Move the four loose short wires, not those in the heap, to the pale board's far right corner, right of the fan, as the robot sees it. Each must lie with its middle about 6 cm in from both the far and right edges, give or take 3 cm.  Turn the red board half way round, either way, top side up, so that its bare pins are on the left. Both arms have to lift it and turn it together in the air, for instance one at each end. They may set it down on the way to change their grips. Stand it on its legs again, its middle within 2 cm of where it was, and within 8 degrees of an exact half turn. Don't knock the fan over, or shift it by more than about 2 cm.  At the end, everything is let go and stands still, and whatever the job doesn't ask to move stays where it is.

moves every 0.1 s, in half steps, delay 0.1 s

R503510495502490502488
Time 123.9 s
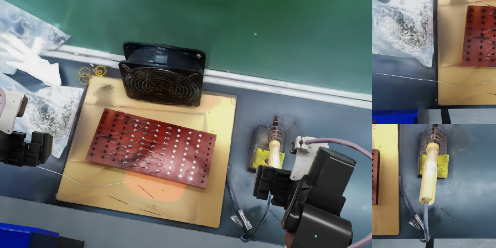C571 R552700292506587548598504481094 L418701316507589545598502481094

R509520490506482501488
R517540481511472502479
R518546471514464502484
R510542472516464501492
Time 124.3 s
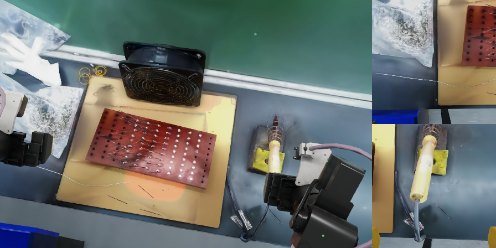C571 R556707290502588548599506485071 L418701316507589545598502481094

R506544477518460501485
R509548478518460501485
R507544483516462501492
R506544485518460501484
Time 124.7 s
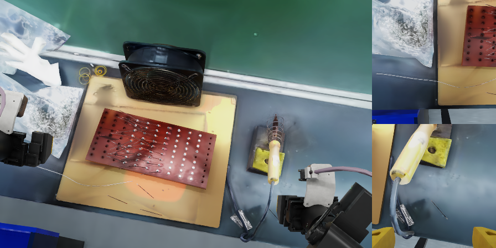C571 R560718284493586550600509499053 L418701316507589545598502481094

R508548487522458500485
R506542489520462499493
R507548493520460499483
R509556494522460500483
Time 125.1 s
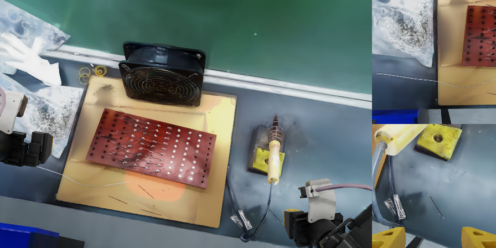C571 R563728280483583553598511515034 L418701316507589545598502481094

R507552495518464501492
R505554495520464499500
R507558495522464498500
R507562493520466499500
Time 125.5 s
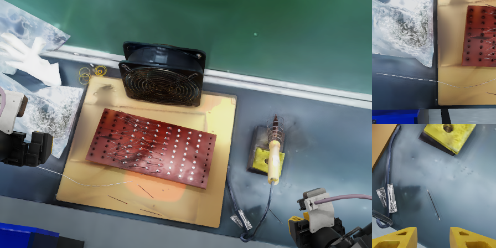C571 R565739277473580554595512531022 L418701316507589545598502481094

R503566495520466499500
R504564497520466499500
R501562496520470499500
R502544498518476499500
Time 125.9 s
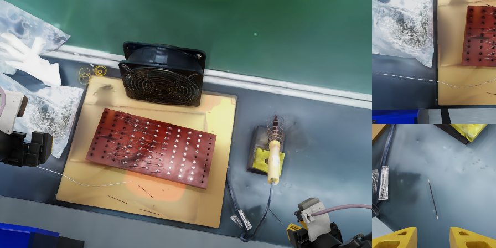C571 R566752275463576553588512545022 L418701316507589545598502481094

R499534504518480497500
R498528511516482497500
R494528511514484500500
R493522509512488502500
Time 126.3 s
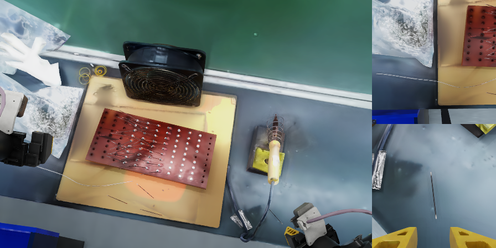C571 R566760275458574552583508555022 L418701316507589545598502481094

R493518509511490502500
R494514511511490502500
R496512511511492502500
R496512511511492502500
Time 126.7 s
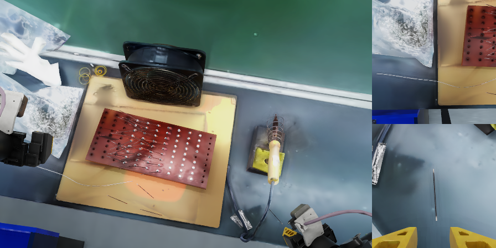C571 R566764275455573551580507560022 L418701316507589545598502481094

R496512511509492503500
R493510509509494503500
R495504509509496503500
R495498509509498503500
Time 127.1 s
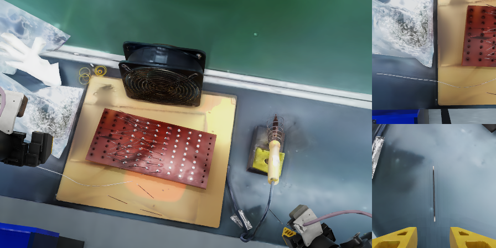C571 R566766275454572551578506562022 L418701316507589545598502481094

R495496509507498503500
R495496509507500503500
R497496509507500503500
R497496509
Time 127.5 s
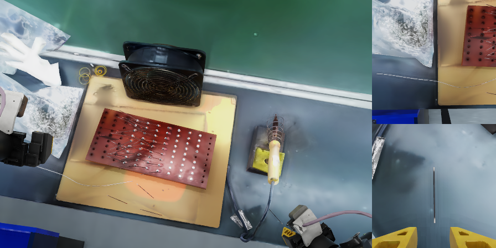C571 R566766276453572552578506563022 L418701316507589545598502481094

R497498507
R499498504
hold
hold
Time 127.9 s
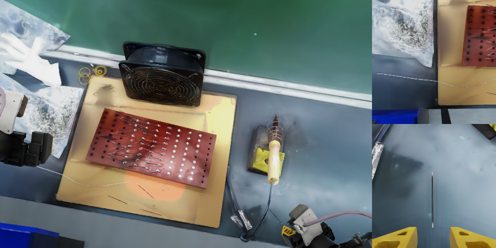C571 R566766276453570553578505563022 L418701316507589545598502481094

hold
R489516510
R483530517
R475534518
R476528514495504507500
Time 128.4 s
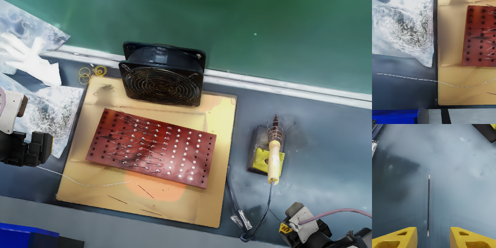C571 R564769279453570553576501565022 L418701316507589545598502481094

R485516508495504507500
R492514503495504507500
R496516499497504505500
R497520496
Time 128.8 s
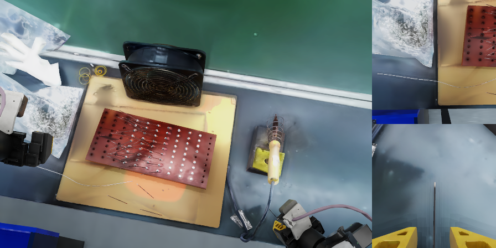C571 R562773280452570552576504565022 L418701316507589545598502481094

R495518497
R497518496
R497516496
R500514498
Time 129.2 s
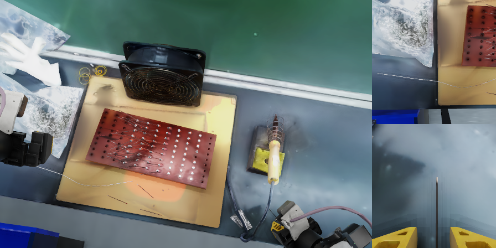C571 R561776280452570553576504565022 L418701316507589545598502481094

R499510496
R499510494494502501500
R501510492492502501500
R501510492492502501500
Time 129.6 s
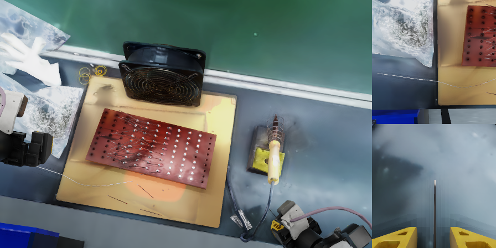C571 R561776281451569554576503564022 L418701316507589545598502481094

R501510492494502501500
R501510492494502499500
R501510492492502499500
R501510492494502499500
R501510492494502499500
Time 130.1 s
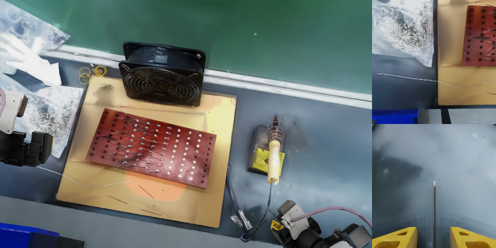C571 R561776281451568554577504564022 L418701316507589545598502481094

R499508492
R501508492
R501508492
R501508492494500499500
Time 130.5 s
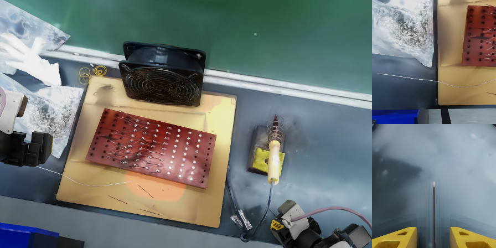C571 R561776281451568555577505563022 L418701316507589545598502481094

R501508492494500499479
R501508492495500497479
R498508490494498499495
R498508490494498499500
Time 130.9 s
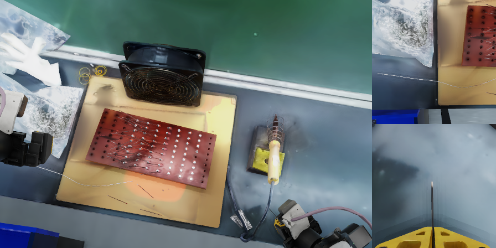C571 R561776281452568555578504563000 L418701316507589545598502481094

R498508490493498497500
R498508490493498497500
R502490488493498497500
R506472485493498497500
R530446471495498497500
R562418468504498489500
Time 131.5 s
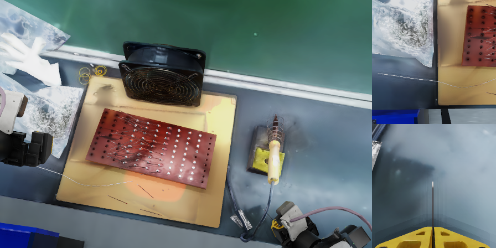C571 R558775278447569550577513563000 L418701316507589545598502481094

R574426492517498479500
R559446513524496474500
R533462517519496481500
R527464518518498485500
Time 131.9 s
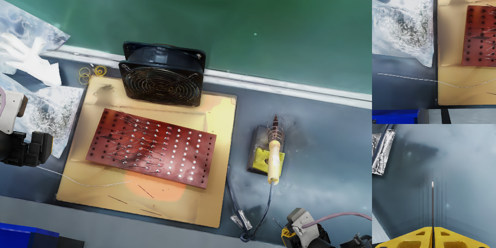C571 R564770273448571547577515563000 L418701316507589545598502481094

R525464518518500487500
R525462518518500487500
R521466517517502491500
R512476514512502496500
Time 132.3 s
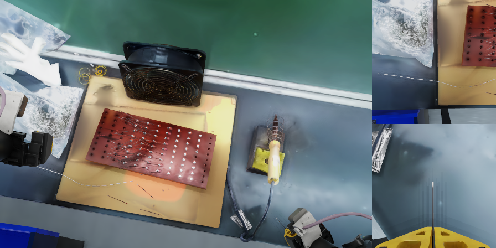C571 R566768273451572549576509564000 L418701316507589545598502481094

R504488510508502501500
R501494506
R501496504
hold
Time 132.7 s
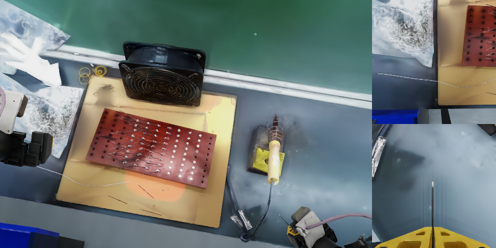C571 R567766275452570552577505564000 L418701316507589545598502481094

hold
hold
hold
R512476510496498501500
R524450520494498501500
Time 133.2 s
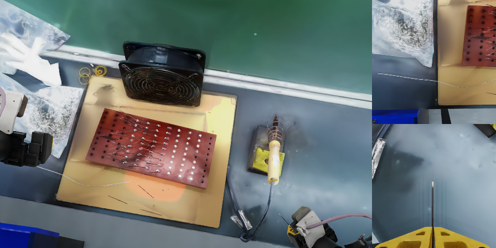C571 R567765275451570553577506564000 L418701316507589545598502481094

R537432551494496499500
R537428575492496501500
R528434597489496506500
R523446606485498510500
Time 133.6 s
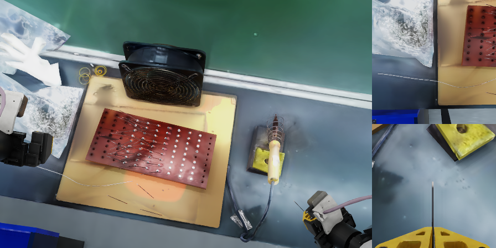C571 R574750284452571552575503566000 L418701316507589545598502481094

R510454612484500515500
R503456615484502515500
R491468605484502513500
R483478594484504513500
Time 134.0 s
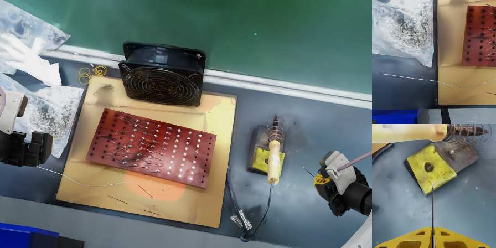C571 R578738302449572548573507568000 L418701316507589545598502481094

R477488585484504513500
R481502558486504512500
R471510557485502510500
R460512563485500510500
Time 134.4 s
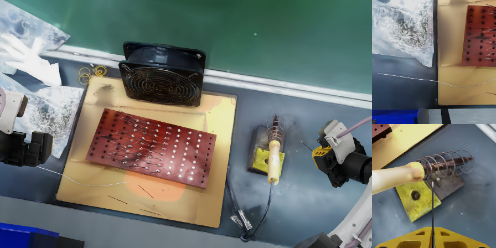C571 R576732315448572546573511567000 L418701316507589545598502481094

R448510577485498510500
R459516557485500510500
R456526552484500511500
R448532553484500511500
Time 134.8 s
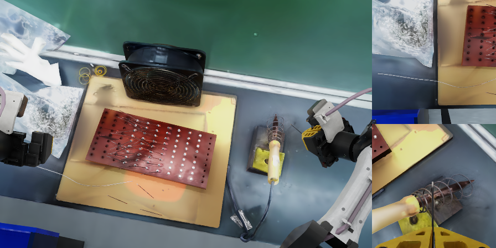C571 R570730324446572543572514568000 L418701316507589545598502481094

R433534564483498509500
R443534550485498508500
R447542545485500507500
R445550547485500507500
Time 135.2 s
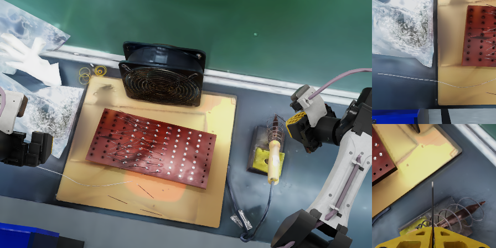C571 R561731332442572539570519569000 L418701316507589545598502481094

R432556554485498507500
R442552542485498507500
R443556538485500505500
R446562541485500505500
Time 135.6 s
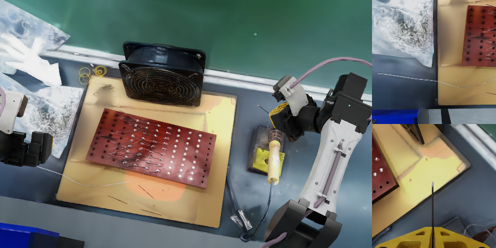C571 R552734338440572536568522570000 L418701316507589545598502481094

R432572543483498505500
R444570531483498505500
R446572531484498503500
R448578531484500503500
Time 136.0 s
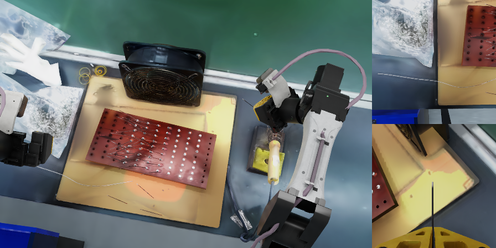C571 R544739344438571533566524571000 L418701316507589545598502481094

R437592535482498503500
R445586521478498504500
R448594517478498504500
R453598522482498501500
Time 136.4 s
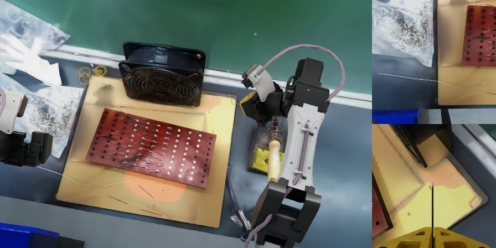C571 R536746350436571531565527571000 L418701316507589545598502481094

R451602524484498501500
R454594516482498501500
R463588510482498501500
R475582506484498499500
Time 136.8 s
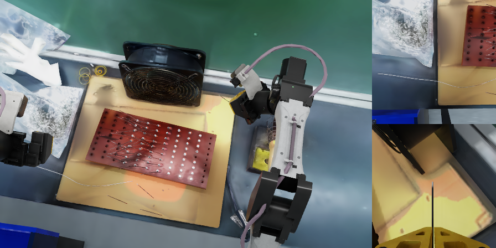C571 R530755353435571527563531571000 L418701316507589545598502481094

R479580507488498498500
R479572507489498498500
R479564506491498497500
R478562504489498498500
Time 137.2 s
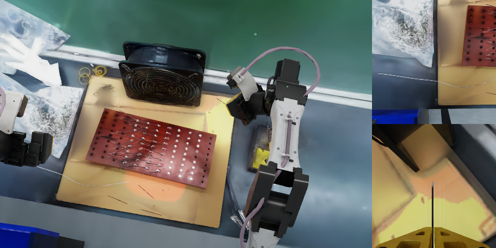C571 R529761354434571525563533571000 L418701316507589545598502481094

R480560501489498498500
R480562499490498500500
R480560501490498500500
R480558499490498500500
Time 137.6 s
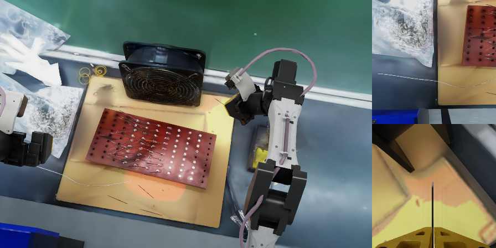C571 R529764355434571525562533571000 L418701316507589545598502481094

R479556497490498500500
R480548499490498500500
R481542497489498498500
R481542497491498497500
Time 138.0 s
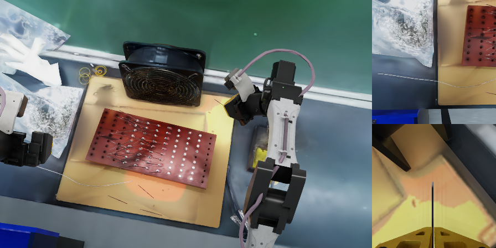C571 R528766356434571524562534571000 L418701316507589545598502481094

R483540495492498499500
R483540495489498498500
R487538494491498497500
R493526497494500499500
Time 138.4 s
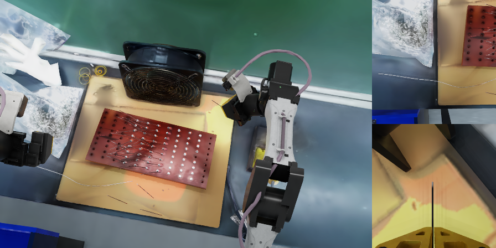C571 R526769355434572522562535570000 L418701316507589545598502481094

R500508500
hold
hold
R502500502502500500514
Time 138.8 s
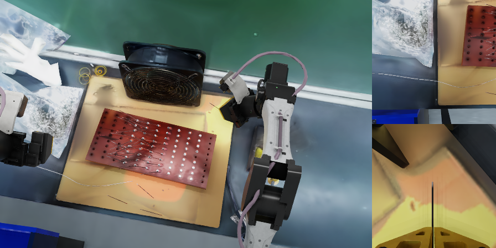C571 R526771355434572520562537570000 L418701316507589545598502481094

R502500500502500500511
R502500498500500500507
hold
R501500496
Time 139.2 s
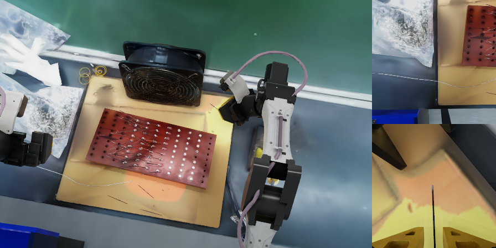C571 R526771355434572521562536570012 L418701316507589545598502481094

R501500496
R505472491
R508444485502500498500
R509412466510500496500
R510380448517500495500
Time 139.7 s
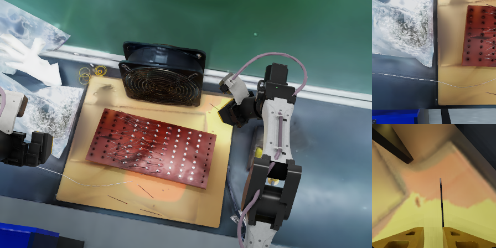C571 R525771352434573518562539568012 L418701316507589545598502481094

R502376435521502494500
R498396438523502494500
R495432444515502495500
R484458440510502496500
